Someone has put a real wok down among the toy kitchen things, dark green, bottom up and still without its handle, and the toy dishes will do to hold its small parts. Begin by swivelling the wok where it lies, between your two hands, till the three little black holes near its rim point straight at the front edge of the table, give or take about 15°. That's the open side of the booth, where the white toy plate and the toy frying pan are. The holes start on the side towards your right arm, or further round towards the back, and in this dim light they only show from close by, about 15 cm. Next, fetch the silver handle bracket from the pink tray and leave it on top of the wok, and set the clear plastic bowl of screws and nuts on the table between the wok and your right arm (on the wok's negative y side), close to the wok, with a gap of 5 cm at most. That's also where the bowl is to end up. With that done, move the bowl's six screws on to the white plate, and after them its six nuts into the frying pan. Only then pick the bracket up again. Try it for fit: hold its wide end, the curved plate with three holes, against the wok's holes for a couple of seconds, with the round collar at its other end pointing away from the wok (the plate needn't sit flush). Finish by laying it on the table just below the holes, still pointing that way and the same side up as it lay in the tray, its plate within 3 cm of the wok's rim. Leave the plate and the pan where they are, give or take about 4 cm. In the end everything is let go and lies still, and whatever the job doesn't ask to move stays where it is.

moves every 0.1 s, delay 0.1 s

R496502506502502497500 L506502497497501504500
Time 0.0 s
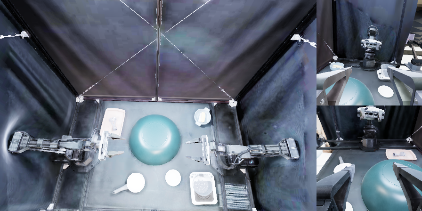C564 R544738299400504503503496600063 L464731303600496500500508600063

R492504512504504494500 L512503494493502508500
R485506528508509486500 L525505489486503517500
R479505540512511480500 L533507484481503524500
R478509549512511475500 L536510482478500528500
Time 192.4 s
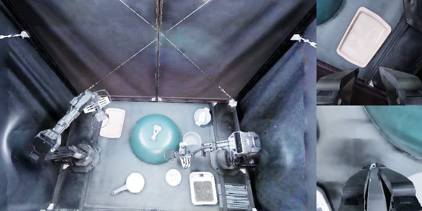C564 R551807301500600501493499600007 L418758363500600502589499546036

R501503498499499499506
R503503497
R502503497
R501503498
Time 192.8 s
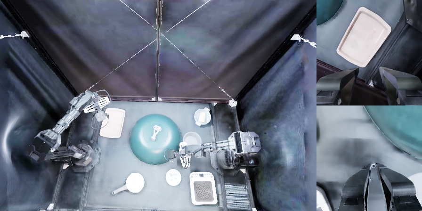C564 R551807301500600501493500600007 L418758363500600502589499546036

R501503497
R502502497
R502502497
R502503497
R502495498
R502488497
R499465496
R491443496500499503500
R469449486499498507500
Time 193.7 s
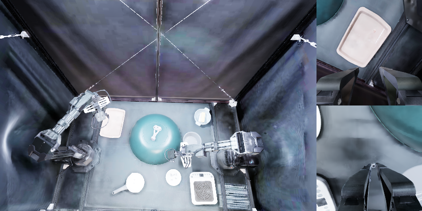C564 R553801300504600500493500600007 L418758363500600502589499546036

R450463477499496509500
R435476467498495511500
R428484463498495512500
R425487462498495512500
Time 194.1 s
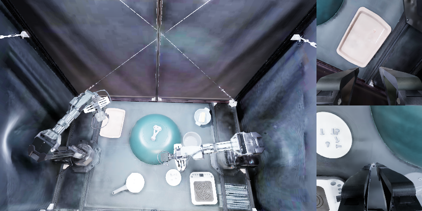C564 R536789292494600499489501599007 L418758363500600502589499546036

R423488462498495513500
R423488462498495513500
R422486462498495513500
R423485461498495514500
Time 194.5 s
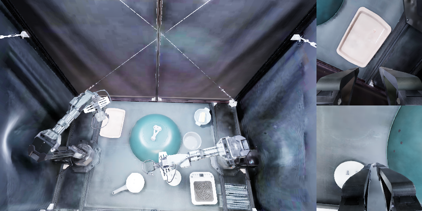C564 R510787280481598496483501599007 L418758363500600502589499546036

R423484461498495514500
R430490466498496512500
R438495470498497511500
R458510481499498508500
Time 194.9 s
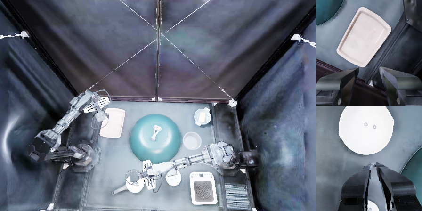C564 R486787267469595493478500598007 L418758363500600502589499546036

R474522488499499506500
R484523495499499504500
R488519496499500503500
R491511498
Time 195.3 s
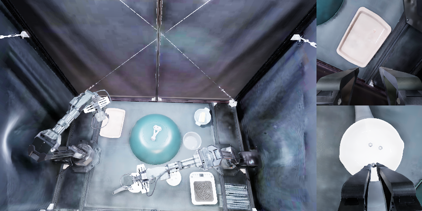C564 R478797264466594492477500597007 L418758363500600502589499546036

R493506498500499503500
R495502498499500503500
R497503499
R497500499500500502514
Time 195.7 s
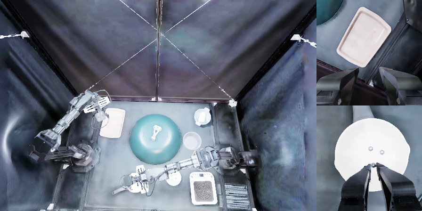C564 R477802264465593492477500597007 L418758363500600502589499546036

R497496499500500502505
R497493500
R497493499
R497493499
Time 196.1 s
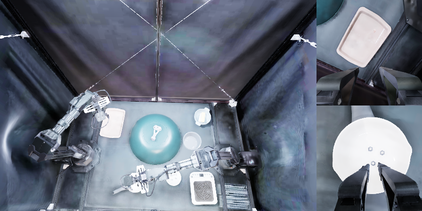C564 R477804264465593492477500597012 L418758363500600502589499546036

R497493499
R498493499
R498493499
R498492498
R498492498
R498492498
R498492499
R498492499
R498492499
R498492498
R498492499
R498492498
R498492498
R498492499
R498493499
R498492499
R498492499
R498492498
R498492499
R498492499
R498492499
R498492499
R501484500
R504476501
R512457503
R517439504499500503500
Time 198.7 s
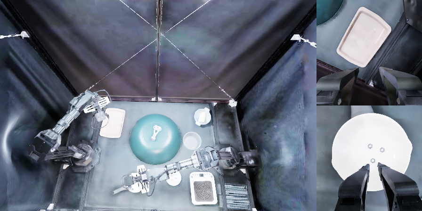C564 R479803264466594493477499597012 L418758363500600502589499546036

R530442517499504502500
R542455528499509501500
R553469542499514500500
R557476552499517500500
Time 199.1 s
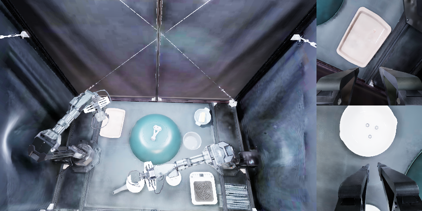C564 R491788269467594494483500599012 L418758363500600502589499546036

R559482558499518499500
R561484557499518499500
R562487556500518499500
R563488554500518498500
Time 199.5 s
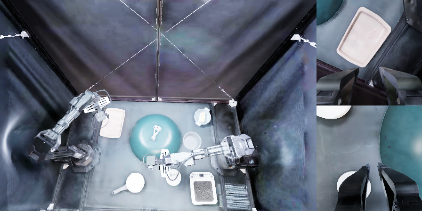C564 R513783287469595500504501600012 L418758363500600502589499546036

R563490554500518498500
R563490554499519498500
R564491554499519497504
R565492554499519497500
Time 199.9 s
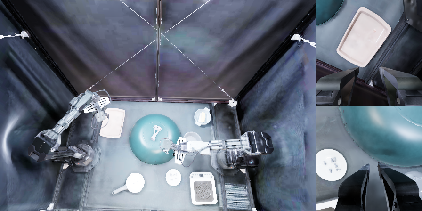C564 R535779305472596506526501597012 L418758363500600502589499546036

R565495552499518496500
R564495552499518496500
R549508539499514497500
R533521526499509498500
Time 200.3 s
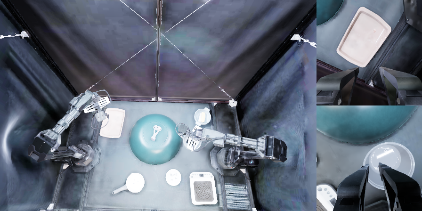C564 R557777323477597511546501589015 L418758363500600502589499546036

R516529511499504498500
R506530504
R502521502
R501512502
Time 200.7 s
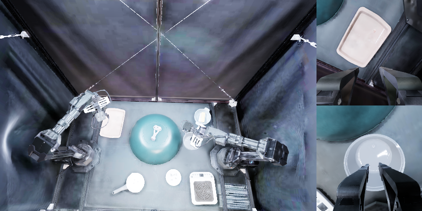C564 R563784327478597512551501586015 L418758363500600502589499546036

R502506501
R502505501
R502505502
R502505502
R501504501
R502505501
R501504501
R501504501
R501505501
R502505501
R501504501
R501504501
R502504501
R501504501
R501504502
R501504501
R501504502
R501504502
R501504501
R502504502
R501504501
R501504502
R501504501
R500510502
R499516502499500497500
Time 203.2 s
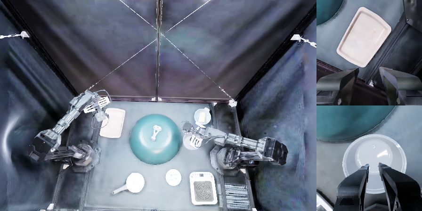C564 R563786327478597512551501586015 L418758363500600502589499546036

R497529503498500495500
R496539503498500493500
R495544503498501494500
R494544503499500496500
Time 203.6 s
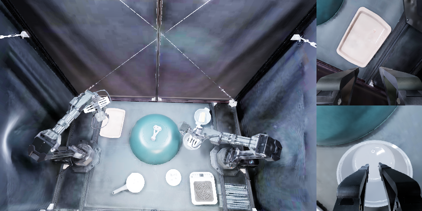C564 R561795328482598511552500586015 L418758363500600502589499546036

R496533503
R498523502
R500516500
R501513500
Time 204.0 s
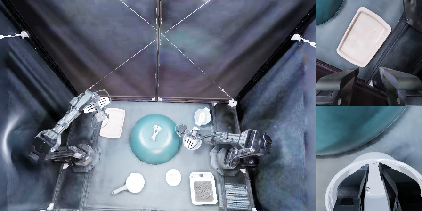C564 R559805329483598511551499586015 L418758363500600502589499546036

R502509499
R503506499
R503505498
R503505499
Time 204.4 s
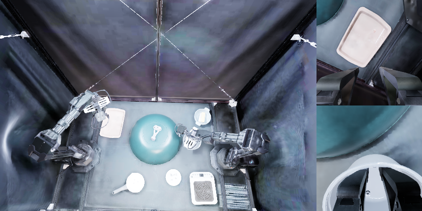C564 R559806329483598511552499586015 L418758363500600502589499546036

R503505499
R503505499
R503505499
R502505499
R502504499
R503505499
R503505498
R504505499
R503505498
R504505498
R504505498
R503505499
R503505498
R503505499
R503505499
R503505499
R504505498
R504505498
R503504499
R503505498
R503504499
R502504499499500499495
R503505498499500499495
R503504499499500498494
R504504500499500498495
R505505500499500498495
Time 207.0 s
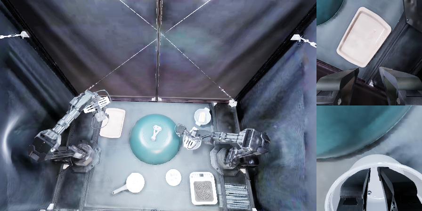C564 R558806329483598511552500586008 L418758363500600502589499546036

R504505500499500498495
R504504500499500498495
R504504500500500498495
R504504500499500498506
R505504500
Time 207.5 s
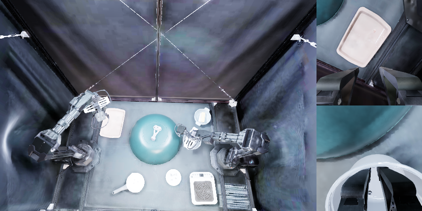C564 R558806329483598511552500586007 L418758363500600502589499546036

R504504500
R504504500
R504504500
R504505500
R504504500
R504504500
R505505500
R506498499
R506490499
R510466496
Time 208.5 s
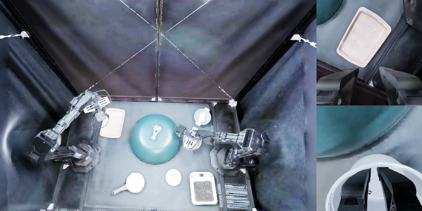C564 R559806328484598510552500586008 L418758363500600502589499546036

R511444495
R505435493501499501500
R501437490501498501500
R477457476501492503500
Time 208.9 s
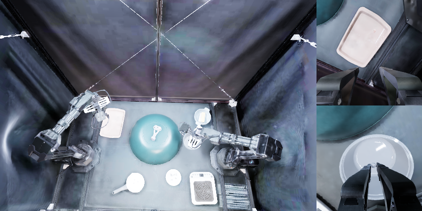C564 R563789326486599509551499586008 L418758363500600502589499546036

R456476465501488504500
R441490456501484505500
R435497453501483504500
R433501453500483505500
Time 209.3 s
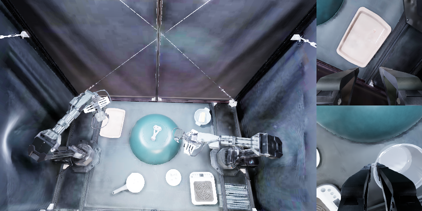C564 R549782313481598508538500592008 L418758363500600502589499546036

R432500453500483505500
R431500453501484505500
R432500452501484505500
R432500451500484506500
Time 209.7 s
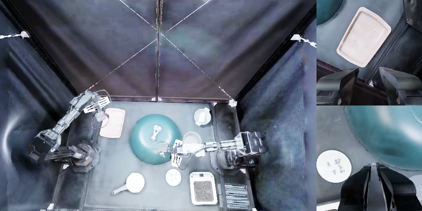C564 R527783297475597504519501598008 L418758363500600502589499546036

R432498451500483506500
R432498451500483506500
R432498450500483506500
R432497451500483506500
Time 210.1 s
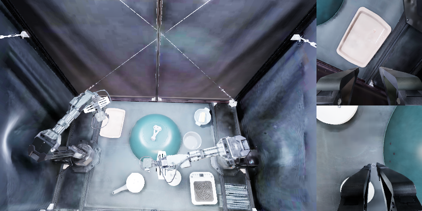C564 R504785280470595498498501600008 L418758363500600502589499546036

R432496450500483506500
R440500456500486505500
R448505460500487505500
R464517476500492504500
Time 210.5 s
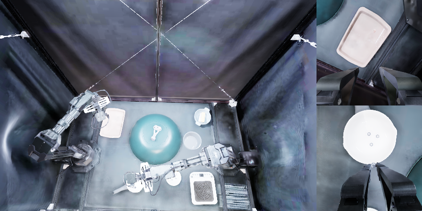C564 R482788264467594493479500598008 L418758363500600502589499546036

R477526487499497503500
R486526495
R488519497499499503500
R491509498499499503500
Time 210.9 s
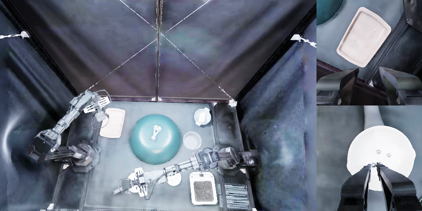C564 R476800259467594492475500597008 L418758363500600502589499546036

R494505499499499503500
R495502499499499503500
R496503501
R497501501500500501514
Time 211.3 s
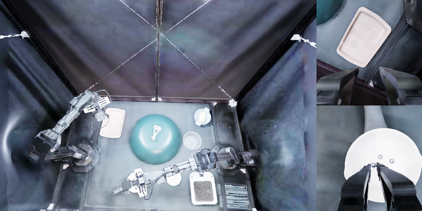C564 R474804259466594491474500597008 L418758363500600502589499546036

R497496500500500502505
R498496501
R499497497
R499496499
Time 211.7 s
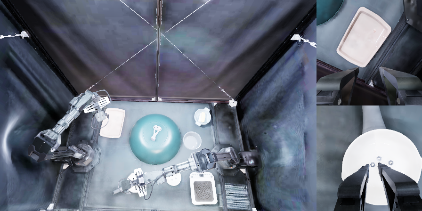C564 R474805259465593491474500597013 L418758363500600502589499546036

R499495500
R499496500
R499496499
R499495500
R499495500
R502488500
R505481500
R512463503
R516445504
R524437511499494503500
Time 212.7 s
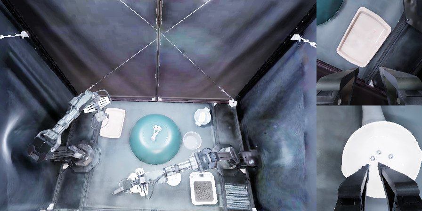C564 R477803260468594492474500597013 L418758363500600502589499546036

R532441518499487503500
R544455530499478503500
R552468545500472503500
R556474551499470503500
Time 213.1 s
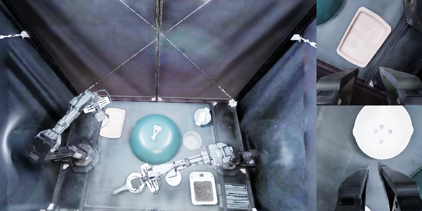C564 R491790266471594485453499588013 L418758363500600502589499546036

R558477550499470502500
R560480547499469501500
R561481545499469501500
R562483545499469500495
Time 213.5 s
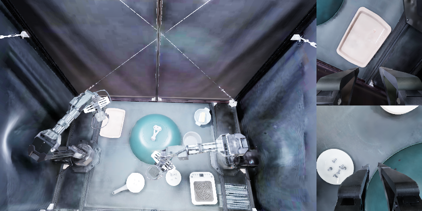C564 R512785282480594474420499560013 L418758363500600502589499546036

R561484545499469500495
R562485546500469500500
R563486546500468500500
R563488545500468500500
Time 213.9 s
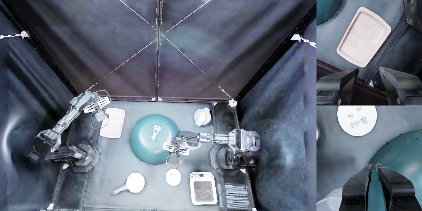C564 R534780298492594468402499521005 L418758363500600502589499546036

R564489546501468499500
R564490545501469498500
R564492544501469498500
R547505532500478498495
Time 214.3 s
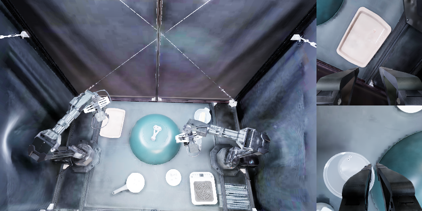C564 R556777314506595469402499478005 L418758363500600502589499546036

R530518520500488499495
R514525508500495499500
R507527503
R504518502
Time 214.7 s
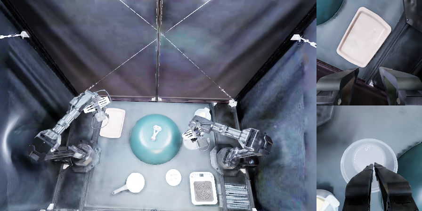C564 R565782321511595471407499463000 L418758363500600502589499546036

R504510501498500499506
R504504501
R503502500
R503502500
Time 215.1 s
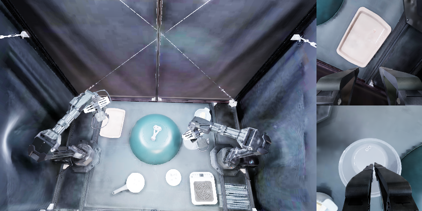C564 R565785321511595471407499462000 L418758363500600502589499546036

R503502499
R502502500
R502501500
R502501500
R502501500
R503501500
R503502499
R502501500
R502501500
R502502500
R502501500
R503502499
R502501500
R502501500
R502501500
R503502500
R503502499
R503501499
R502501500
hold
R503507499499499499500
R506512498499498499500
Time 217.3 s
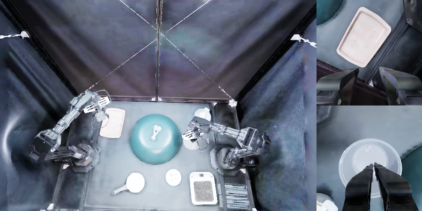C564 R566786321511595471407499462000 L418758363500600502589499546036

R509523496499496499500
R511532494499494499500
R511538491499495499500
R509539489
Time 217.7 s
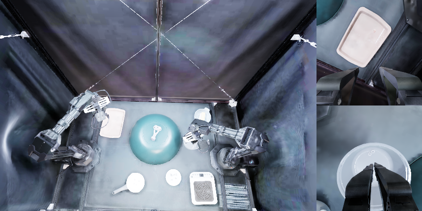C564 R568794320512595471409499459000 L418758363500600502589499546036

R506530490
R504521493
R502513496
R502511497
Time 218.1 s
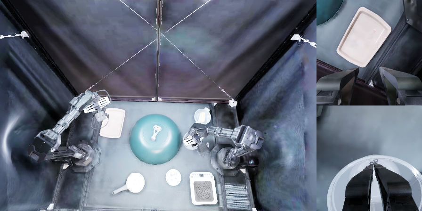C564 R570803318512595471409499458000 L418758363500600502589499546036

R501507499
R501505500
R499503503
R499503504
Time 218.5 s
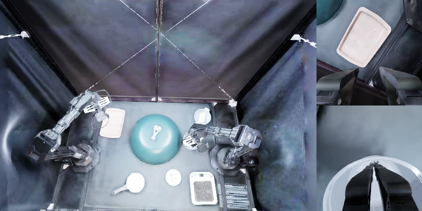C564 R569805318513595471410499457000 L418758363500600502589499546036

R498503505
R498503508
R496502510
R496503510
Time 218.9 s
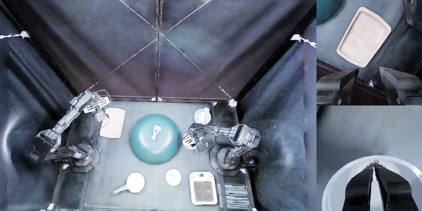C564 R569805318514594470410499456000 L418758363500600502589499546036

R498503509
R499503507
R500503506
R500503505
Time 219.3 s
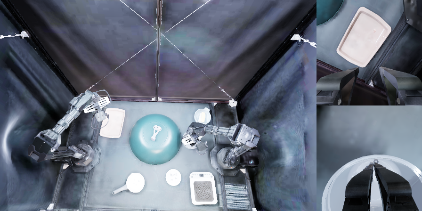C564 R568805319514594470410499456000 L418758363500600502589499546036

R501503505
R500503506
R500503506
R501503505
R500500506
R499498507
R499492508501502499514
R498486509501503499505
R498482508501509499500
R498478508503516499500
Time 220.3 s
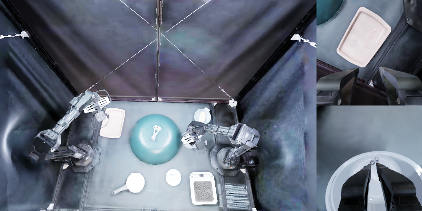C564 R568803321514594470409501459004 L418758363500600502589499546036

R499477508504521499510
R499477507504522499510
R499483506503518499508
R498489504502514500500
